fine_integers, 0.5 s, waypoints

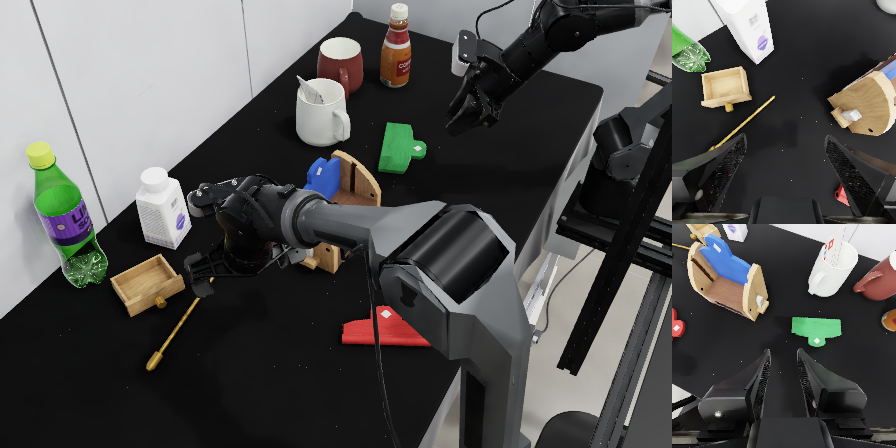R 244 -202 142, 54 22 -81, 38 -92 0, 32. L 390 177 87, 33 -25 -91, -59 -81 0, 99. Camera -2 635 787, 33 -61 -72, -88 -48 0
24415,-20235,14233,-28240,-5665,-9180,3196,39022,17729,8671,27955,-9153,6108,9922

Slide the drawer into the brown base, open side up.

24433,-20217,14257,-28238,-5664,-9182,3214,47338,23799,6812,28601,-6385,7685,9966
